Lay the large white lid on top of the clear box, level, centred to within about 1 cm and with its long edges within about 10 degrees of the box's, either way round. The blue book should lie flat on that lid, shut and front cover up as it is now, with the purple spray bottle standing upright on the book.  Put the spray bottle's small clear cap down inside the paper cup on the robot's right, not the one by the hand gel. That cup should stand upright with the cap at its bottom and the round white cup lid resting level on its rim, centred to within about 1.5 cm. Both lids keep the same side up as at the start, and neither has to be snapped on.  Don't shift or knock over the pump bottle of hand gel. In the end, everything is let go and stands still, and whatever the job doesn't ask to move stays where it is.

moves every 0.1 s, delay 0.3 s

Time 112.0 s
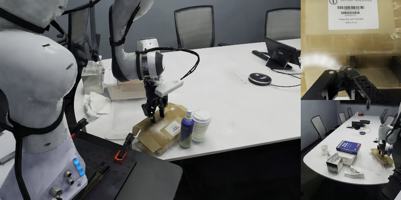C535 R504648431514597482431497427055e468485395

R504508503502497498500
R504506503502497498500
R504482503502497498500
R504458503502498498500
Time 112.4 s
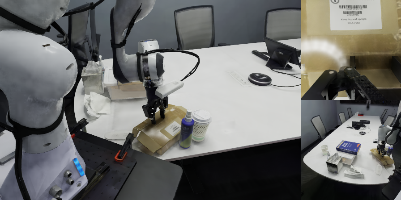C535 R504650431514597482431497428055e469486396

R503437503502498498500
R501420498501498499500
R498412492501499500500
R497410487501500501500
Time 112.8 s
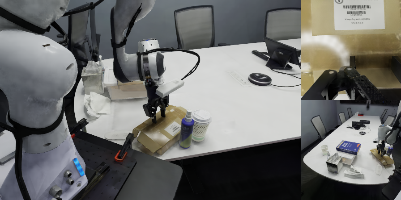C535 R505647433516597483431499428055e468484394

R501424480503507501500
R505438475504514502500
R509458472505519502500
R512473471506522503500
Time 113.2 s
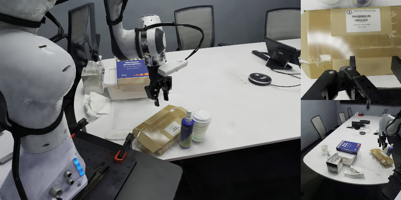C535 R508625435517597484429501429055e463472382

R514484473506524503500
R515490474506526502500
R516493475506527502500
R516494477506527501500
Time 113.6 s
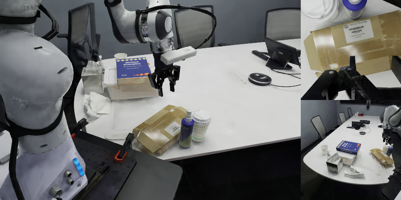C535 R512613430512598486416502445055e459465371

R517494478507527501500
R518493479507527500500
R520493480507528500500
R521493481507527500500
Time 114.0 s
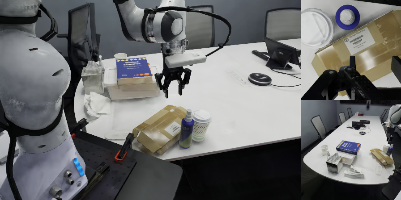C535 R518612423506599488405502470055e461464368

R515494487506520499500
R515494489506517498500
R514495492506516498500
R513495492506515498500
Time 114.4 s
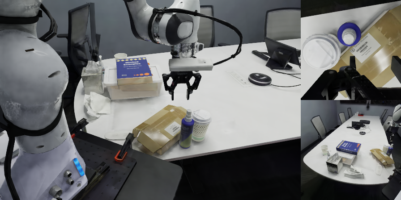C535 R524611417501600491400500497055e462464366

R512495492505513498500
R512495493504511498500
R511495494504510498500
R512495494504510498500
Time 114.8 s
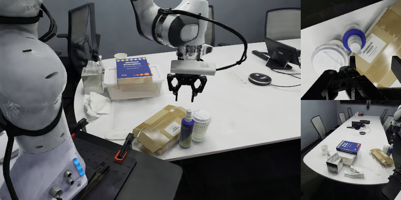C535 R527611415499600495401500513055e463464365

R512495494504510498500
R512495495504509497500
R510495496503506497500
R507496498503504497500
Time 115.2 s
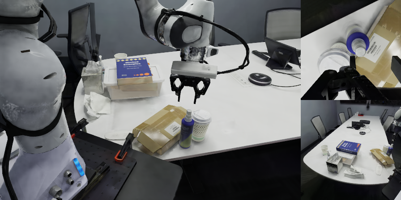C535 R529611413498600497403498523055e464464365

R505496499502502497500
R505496499502501497500
R505496499502501497500
R503497499
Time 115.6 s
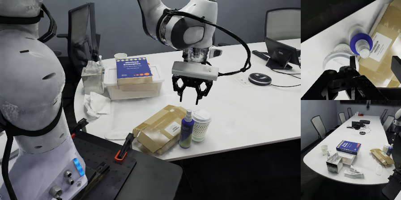C535 R531610412498600498404498529055e464464364

R500497498
R497498499
R496499499
R496499500
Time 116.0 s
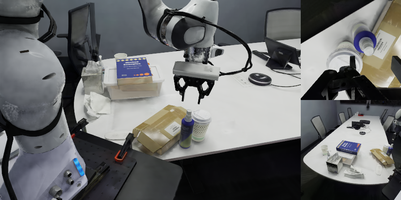C535 R533610412500600499405500530055e464464364

R498500500
hold
hold
hold
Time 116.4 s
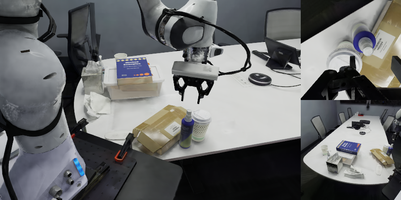C535 R532609412500600500405500530055e463463363

hold
R501516500
R501530500
R501540501
R502540501
R503539503
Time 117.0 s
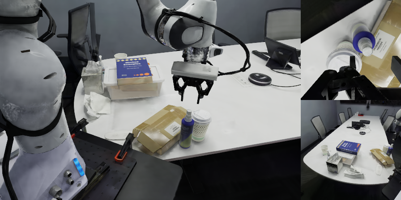C535 R532610411501600500405500530055e463464364

R503535504
R505530505
R506526506
R507523506
